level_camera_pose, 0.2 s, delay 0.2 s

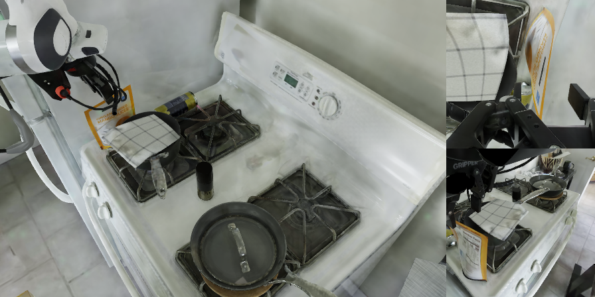R -313 571 705, 12 96 26, -73 -9 68, 56. Camera 791, 0 74 67, 100 0 0
R422643426512596526427491568056

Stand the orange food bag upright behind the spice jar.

R422651429513595528428489569055
